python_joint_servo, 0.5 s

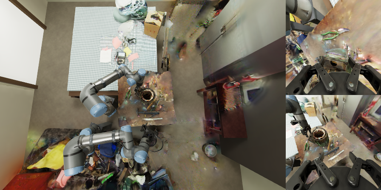R joints -60 -104 -75 -64 119 -45, 595 156 423, 9 61 -78, 99 -14 0, 87. L joints -28 -95 -108 -88 83 -109, 332 468 162, -5 -37 -93, 13 92 -37, 84. Camera 480 245 1391, -5 14 -99, 94 35 0
right.servo_j([-1.044, -1.820, -1.317, -1.117, 2.080, -0.785])
right.gripper.move(0.087)
left.servo_j([-0.483, -1.657, -1.880, -1.540, 1.449, -1.898])
left.gripper.move(0.084)

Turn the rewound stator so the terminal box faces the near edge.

right.gripper.move(0.088)
left.servo_j([-0.479, -1.634, -1.905, -1.539, 1.440, -1.929])
left.gripper.move(0.083)
